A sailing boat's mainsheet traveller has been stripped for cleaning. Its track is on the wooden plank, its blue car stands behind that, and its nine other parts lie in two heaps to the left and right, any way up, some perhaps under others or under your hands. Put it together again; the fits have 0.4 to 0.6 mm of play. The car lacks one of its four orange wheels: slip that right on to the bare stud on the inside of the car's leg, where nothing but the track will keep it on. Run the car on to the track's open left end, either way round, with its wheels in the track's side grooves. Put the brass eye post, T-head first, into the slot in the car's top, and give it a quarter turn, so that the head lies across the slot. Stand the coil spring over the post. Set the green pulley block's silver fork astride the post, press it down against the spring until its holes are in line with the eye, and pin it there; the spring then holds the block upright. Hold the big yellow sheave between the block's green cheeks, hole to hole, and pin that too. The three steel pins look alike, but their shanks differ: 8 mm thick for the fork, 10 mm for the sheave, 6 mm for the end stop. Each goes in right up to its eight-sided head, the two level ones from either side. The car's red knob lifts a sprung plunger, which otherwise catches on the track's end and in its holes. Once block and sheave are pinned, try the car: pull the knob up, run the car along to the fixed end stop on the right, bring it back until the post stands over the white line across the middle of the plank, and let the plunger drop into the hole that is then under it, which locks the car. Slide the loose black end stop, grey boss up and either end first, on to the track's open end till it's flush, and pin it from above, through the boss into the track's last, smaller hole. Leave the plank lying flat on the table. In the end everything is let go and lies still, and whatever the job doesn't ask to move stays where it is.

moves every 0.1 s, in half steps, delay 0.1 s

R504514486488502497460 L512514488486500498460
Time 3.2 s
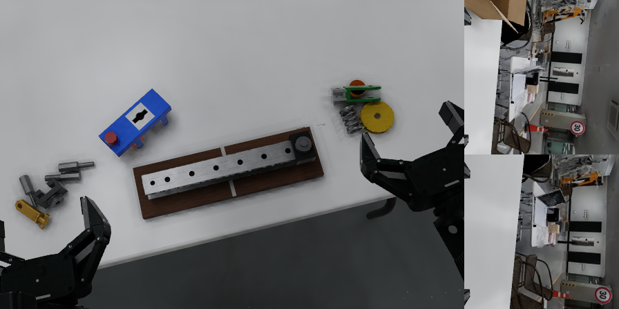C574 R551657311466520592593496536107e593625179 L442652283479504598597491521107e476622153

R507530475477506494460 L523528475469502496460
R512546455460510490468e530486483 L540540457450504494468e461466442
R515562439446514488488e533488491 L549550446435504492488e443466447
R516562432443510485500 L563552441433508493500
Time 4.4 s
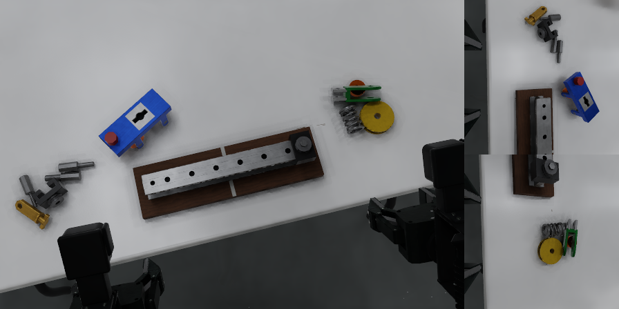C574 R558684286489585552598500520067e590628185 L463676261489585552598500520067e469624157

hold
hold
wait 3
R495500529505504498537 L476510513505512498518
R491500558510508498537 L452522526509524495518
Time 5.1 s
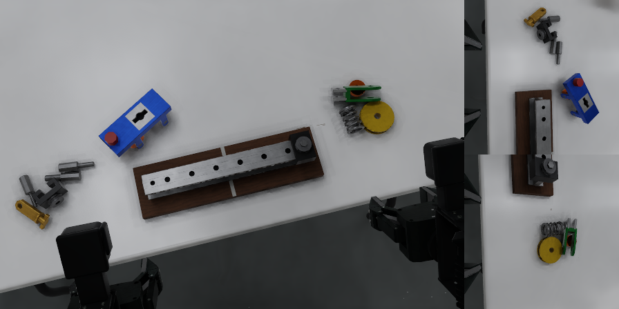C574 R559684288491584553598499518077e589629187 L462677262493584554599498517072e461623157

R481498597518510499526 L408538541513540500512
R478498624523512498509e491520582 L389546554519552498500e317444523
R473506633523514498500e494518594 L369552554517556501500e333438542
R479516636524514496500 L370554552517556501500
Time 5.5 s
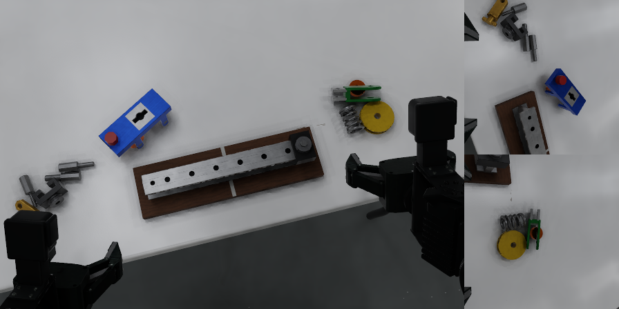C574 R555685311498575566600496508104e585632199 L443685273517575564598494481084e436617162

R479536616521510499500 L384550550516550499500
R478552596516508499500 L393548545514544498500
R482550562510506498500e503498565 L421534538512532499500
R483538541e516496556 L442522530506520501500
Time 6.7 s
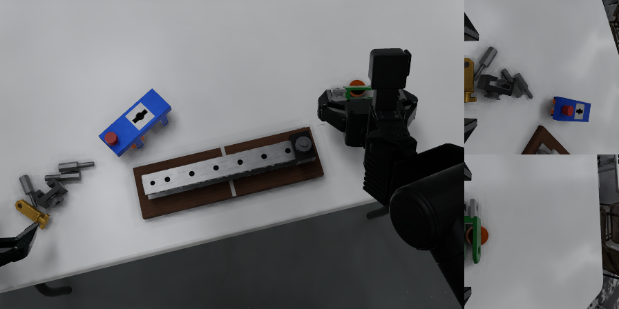C574 R551695333504566575600494500104e583633219 L419694284542566562584497446084e422614183

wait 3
R499512506505500504484 L502514501
R501522512505500509484 L505526504501502503500
R498530508503500508488 L507538510503502503500
R499522511503500508500e524496524 L507540514503500503500
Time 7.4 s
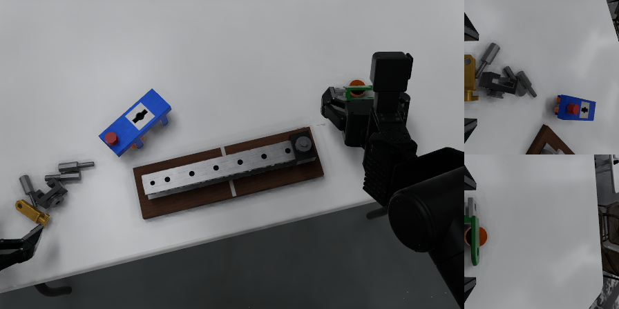C574 R552699335502564577600498499088e584632220 L420699285542566562583499444084e424616185

R497514505e533494524 L507534514
R507504503 L505522513
L500508509
L497502505
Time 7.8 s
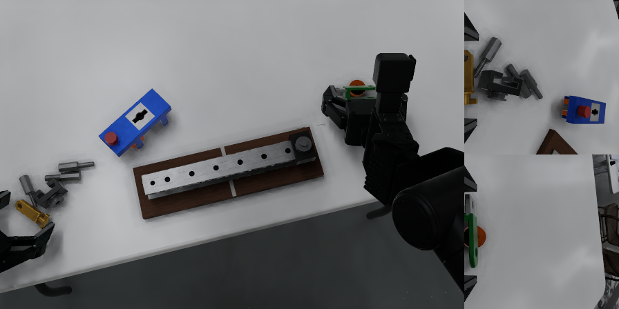C574 R551700336500563577600500500088e587632223 L422704286542566562583499445084e427618190

L497500503
hold
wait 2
R499504502
R498510504
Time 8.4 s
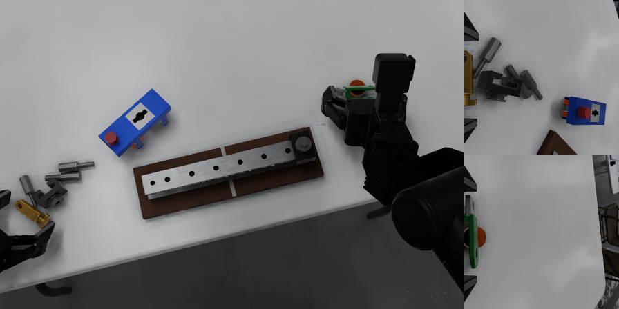C574 R551701336500563577600500499088e587632223 L421705287542566562583499445084e427618190

R497512505
R495512506e517494525
R493510506e522492528
R502508510
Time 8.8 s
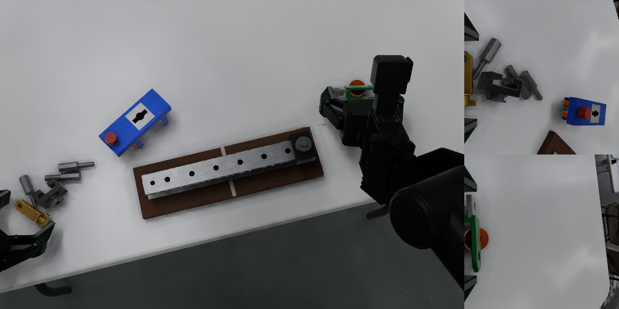C574 R551703337500564577600501499088e588631226 L421704287542566562583500445084e427618190

R497512507
R497510505
R492504503e508496512
R491502500e510496511
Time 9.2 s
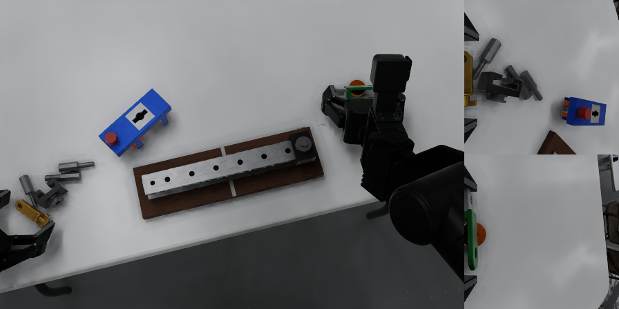C574 R551705338500564577600501499088e589631228 L421704287542566562583500445084e427618190

hold
hold
L500500500500500500460
L500500500500500500460
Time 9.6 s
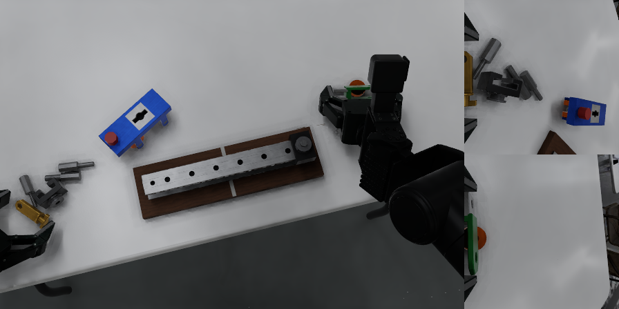C574 R551705338500563577600500500088e590630229 L421704287542566562583500445074e427618190

L500500500500500500460
L500500500500500500460
L500500500500500500460
L500500500500500500460
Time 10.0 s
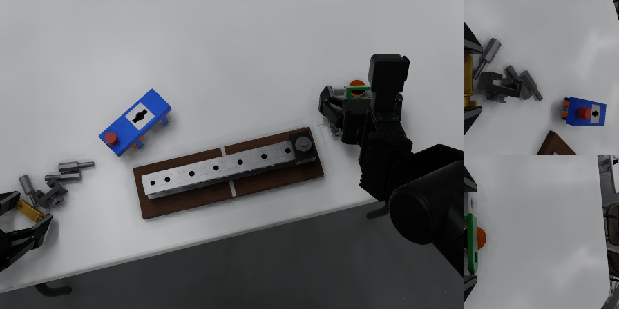C574 R551705338500563577600500499088e590630229 L421704287542566562583500445061e427618190

hold
hold
hold
hold
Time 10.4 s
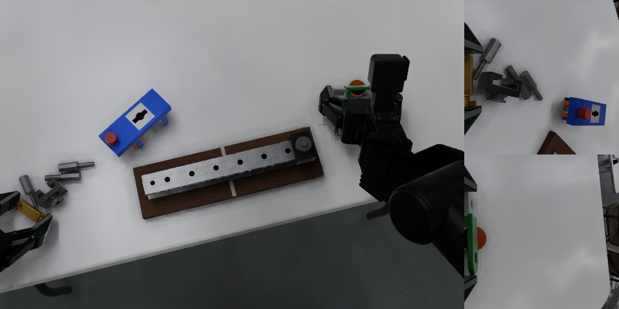C574 R551705338500564577600500499088e590630229 L421704287541566562583500445061e427618190

hold
hold
hold
hold
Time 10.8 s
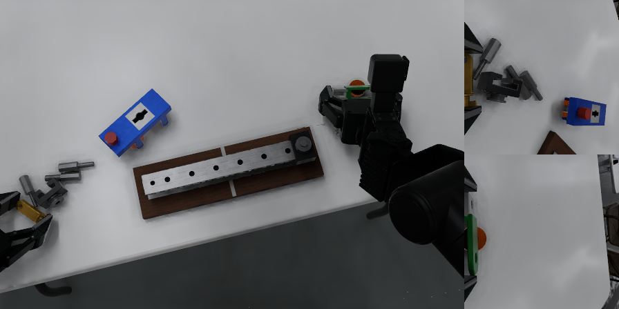C574 R551705338500564577600500500088e590630229 L421704287541566562583500445061e426618189

hold
R502500501500500500460 L500468500
R502500501500500500460 L500438500
R500500500500500500460 L491442514494474499490
R500500500500500500460 L490464526485446495490
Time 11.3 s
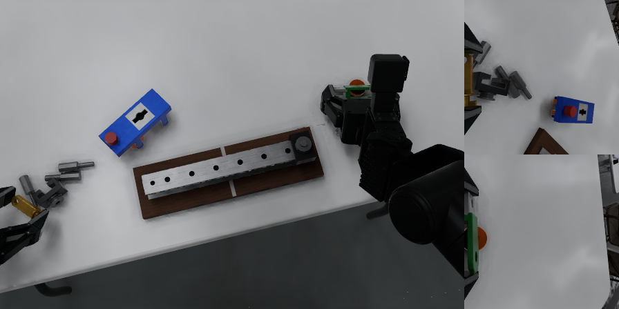C574 R551705338500564577600500499081e590630230 L420697289535568564588498453061e426617185

R500500500500500500460e516494512 L505480533483438490490
Re519494516 L506488538483434490490
L505492542483432490490
L503486550485432489490
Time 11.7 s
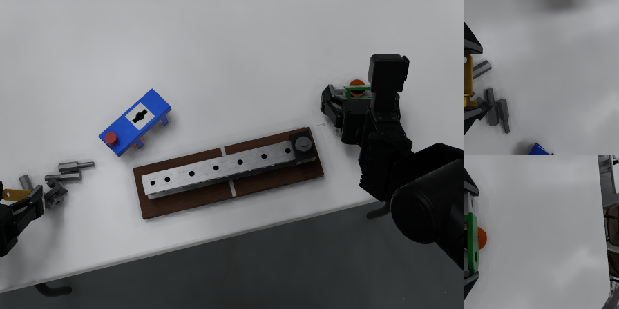C574 R551705338500563577600500500081e592629231 L419696294507577563599490502061e434622187

L502488552485432489490
L504488553484430488490
L507490552484430486490
Re516494514 L508490554486430487490
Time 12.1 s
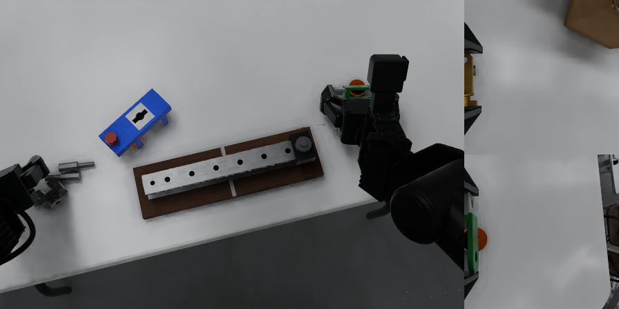C574 R551705338500564577600500500081e592629231 L417695302481586548584489553061e451628203

Re516494514 L509492553484430486490
L511494552484430486490e522470594
L505500546485436489490
L497512536484444492490
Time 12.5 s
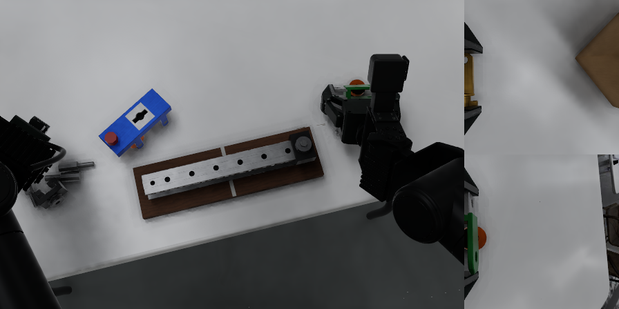C574 R551705338500563577600500500081e594629233 L417696310469592523546494588061e461624223

L503526528492466494490
L505536518497490497490
L503526503e481490509
Re509496509 L497506501e483498499
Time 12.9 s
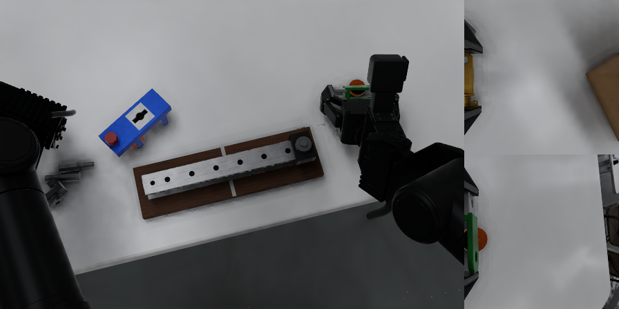C574 R551705338500564577600500500081e594628233 L419702314470594514532496595061e459619232

Re509496509 L489498499
L495502496
L495500497
L495498497
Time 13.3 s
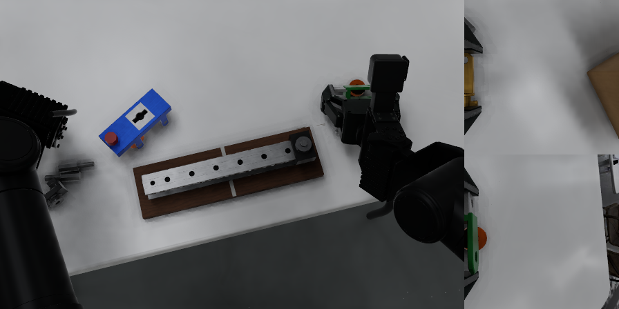C574 R551705338500563577600500500081e595628234 L418702314469594514532497595061e458619232

L496500498
hold
hold
hold
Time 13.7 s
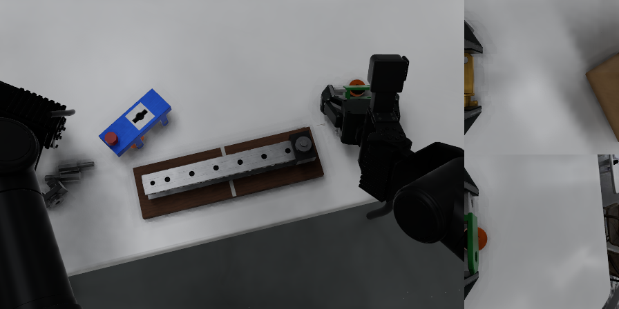C574 R551705338500564577600500500081e595628234 L418701313469594514532497595061e458619232

hold
L500506500
L500512500
L502514501
L501506503
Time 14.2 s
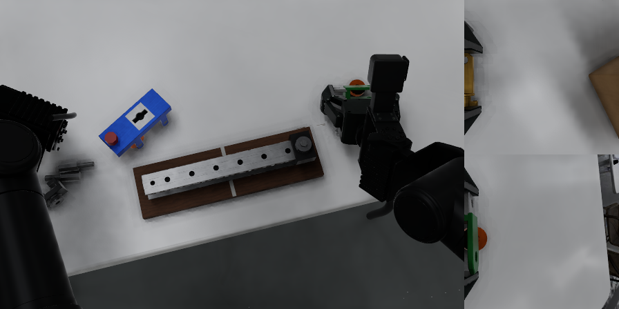C574 R551705338500564577600500500081e595628234 L418704313469594514532497595061e457618232

L501502503e481496498
L498502504e479496497
L491506496497502505490
L499506497
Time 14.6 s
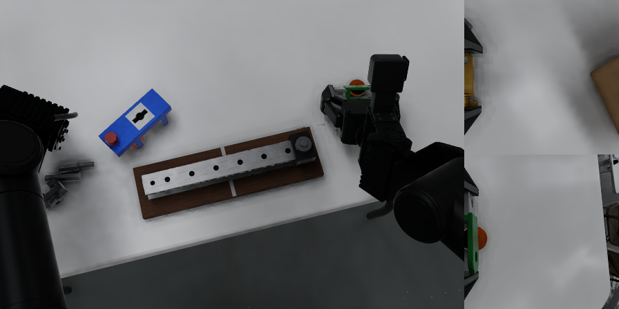C574 R551705338500564577600500500081e595628234 L418705313468594514532497595061e455618232

hold
hold
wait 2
R500474500
R500446500
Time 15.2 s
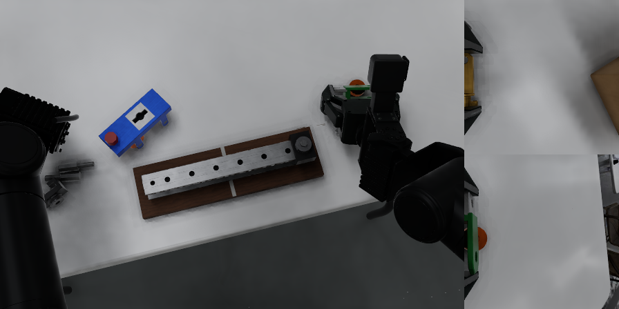C574 R551704337501564577600500499081e598627234 L418705313468594514532497595061e455618232

R532444473482498501490
R567458441461498498490
R595474427452498495490
R596486421449498496490
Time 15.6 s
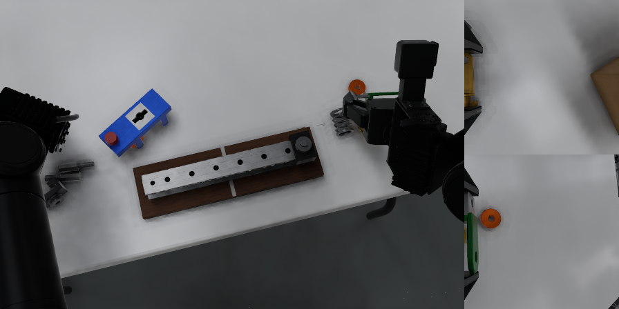C574 R562696326500582558600499501081e610624232 L418705313468594514532497595061e455618232

R591510432456498495490
R575526447463498498490
R543538469478500499490
R520536496495500497490
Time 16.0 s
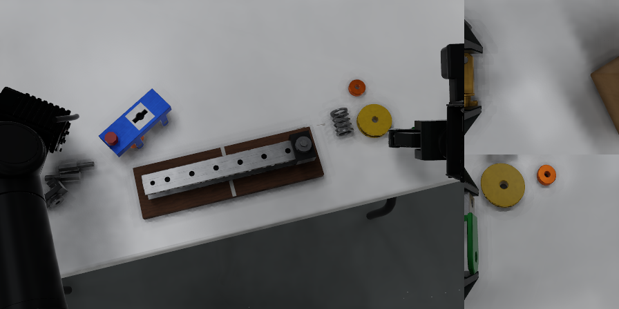C574 R577701315503594535600496502081e618619233 L418705313468594514532497595061e455618232

R495522497
R491508496
R493500501
R493500501
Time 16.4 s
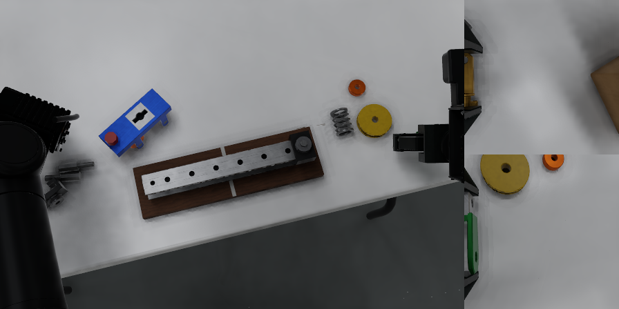C574 R578703314503594534600496502081e618619234 L418705313468594514532497595061e455618232

R494500499
R494500499
R494500499
R496500500
hold
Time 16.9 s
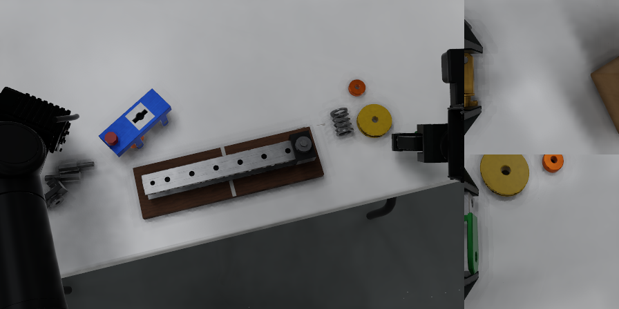C574 R577704314502594534600497502081e617619234 L418705313468594514532497595061e455618232

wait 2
R500506500
R500512500499500502490
R500516500
R500512500
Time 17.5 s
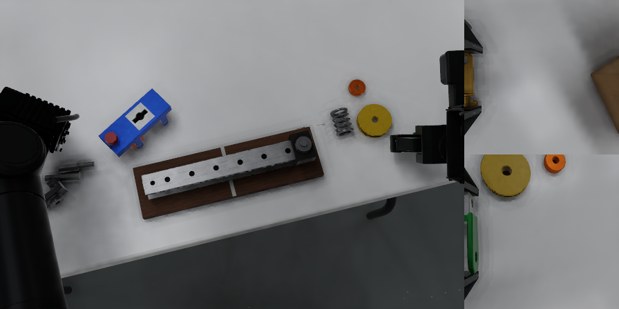C574 R577705314501594534600497503081e617620234 L418705313468594514532497595061e455618232

R500508500
R500506500
R502506501
R500506500
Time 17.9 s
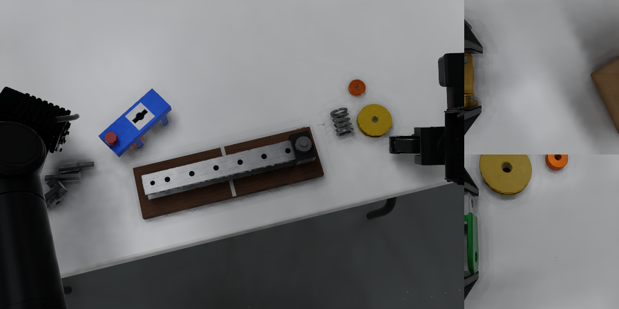C574 R577707314501594534600498503081e617620234 L418705313468594514532497595061e455618232

R500500500
R500500500
hold
hold
R500500500500500500514 L500500500500500500514
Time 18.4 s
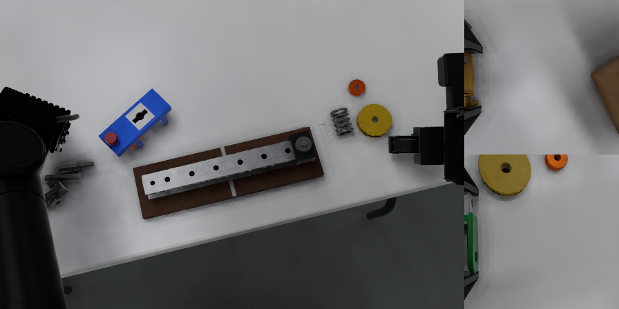C574 R577707314501594534600498503081e616620234 L418705313468594514532497595061e455618232

R500500500500500500512 L500500500500500500512
R500500500500500500510 L500500500500500500510
hold
hold
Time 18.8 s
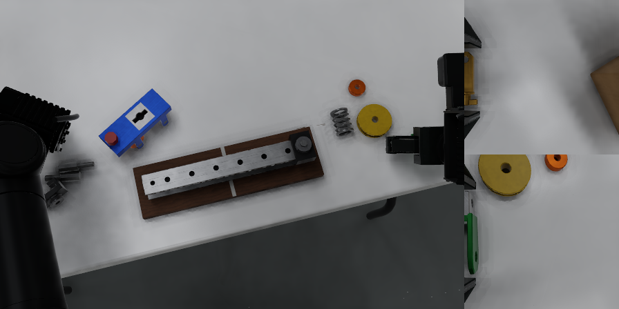C574 R576707314501594534600498503092e617620234 L418705313468594514532497595071e455618232

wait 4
R502468501 L500472500
R500436500500502500500 L500444500
R493440519496530509500 L517430506505526503500
R480460528486558520500 L539430507509550504500
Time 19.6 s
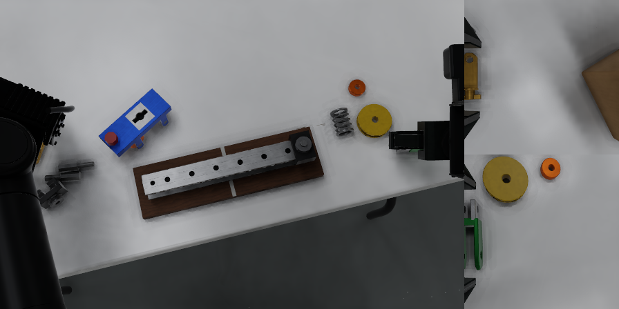C574 R575698315501595532600500494092e615620234 L420695315470594518539495592071e454620227

R470482532484568526500 L544448505511560505500e451518435
R470492537484570526500 L546464506513566506500e433506445
R467500533482570525500 L542482500512570512500
R467500533484570526500 L548488505511568510500
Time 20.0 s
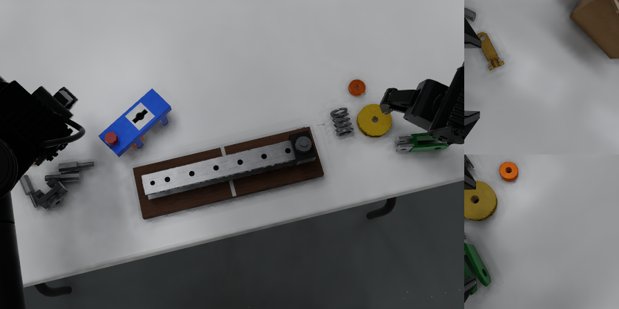C574 R569696321497598520583513446092e602625236 L432686318481590540577488563071e445622218

R465498532484570526500 L548496505512568508500
R468498531482570525500 L546498506512566508500
R463498533483570527500 L547500504511566510500
R463498533483570527500e453492529 L551498508514568509500
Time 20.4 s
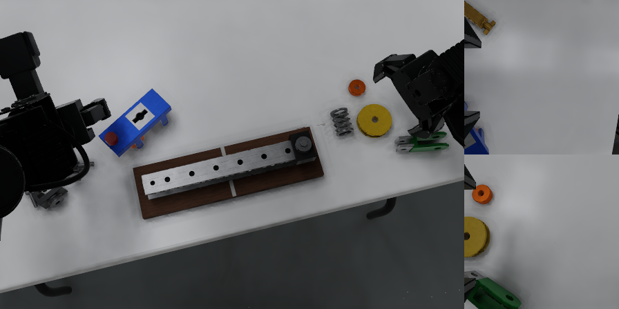C574 R562696328487598512542517411092e587627239 L444686320502585553598487517071e435619215

R464498530482568525500e460486534 L549498509514568509500
R470498532481566522500 L549498509512568508500
R464496530485562524500 L549498509512566508500
R466494531485560522500 L546500510514566509500
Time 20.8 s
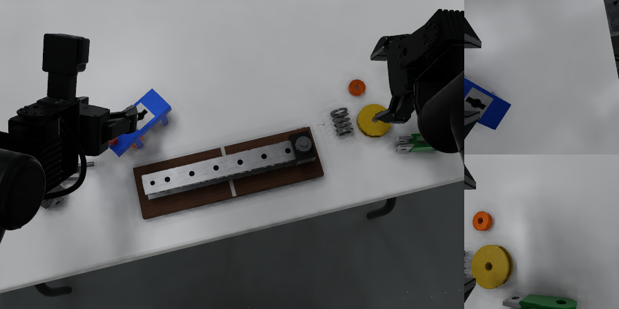C574 R556696334475596509491507401092e578624246 L457685322527579555594492466071e428613218

R476496524490544517500 L542502509512560508500
R485496517493526510500 L537502506510554507500
R494500508498514504500 L526500505506538505500
R497500505 L515500505505524504500
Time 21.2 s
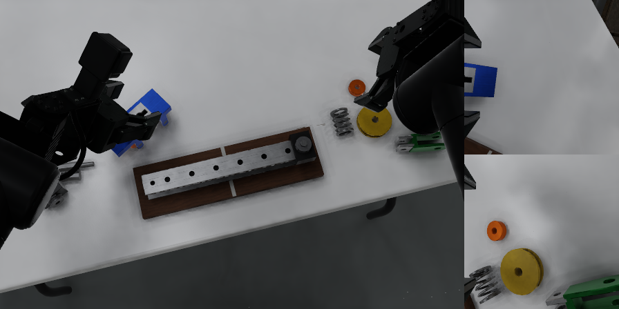C574 R552695338468594510468500405092e575622250 L465685323544577547574499433071e426609222

Re516500503 L509500504504512502500
Re516500503
R508500502
R504498502
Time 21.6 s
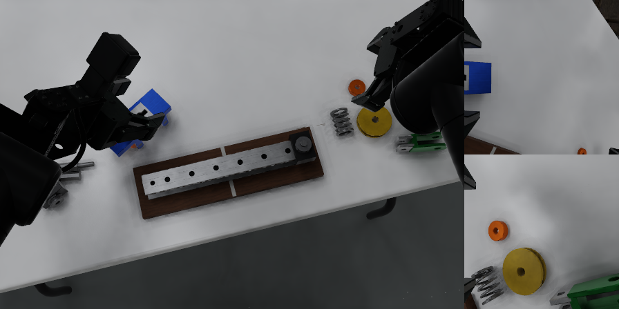C574 R552695338469594511468500405092e576622251 L466685324546576546570501429071e426608224

hold
hold
hold
hold
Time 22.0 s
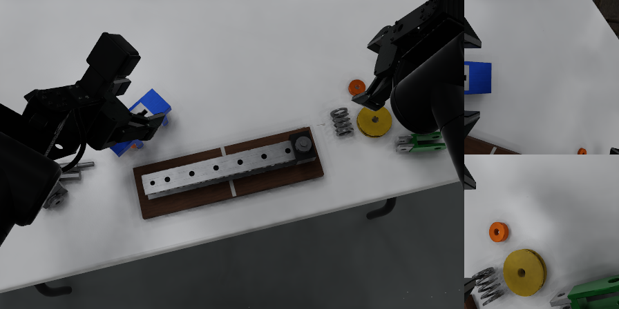C574 R552695338468594511468500405092e576622250 L466685324546576546570501429071e426608224

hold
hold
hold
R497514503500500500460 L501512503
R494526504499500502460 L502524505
